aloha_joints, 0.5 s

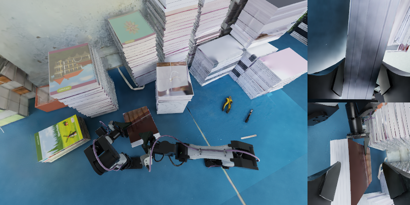R joints 82 99 61 22 3 -55, 114 199 187, 19 94 -27, 60 11 79, 87. L joints 42 89 19 2 74 -42, 239 295 70, 72 -65 -26, 41 8 91, 60. Camera -7 116 921, 45 1 -89, -2 -100 -2
[0.727, 1.547, 0.335, 0.026, 1.283, -0.738, 0.68, 1.427, 1.733, 1.071, 0.387, 0.054, -0.956, 1.00]

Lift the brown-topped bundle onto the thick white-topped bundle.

[0.728, 1.545, 0.340, 0.047, 1.251, -0.754, 0.25, 1.421, 1.684, 0.974, 0.315, 0.020, -0.900, 1.00]
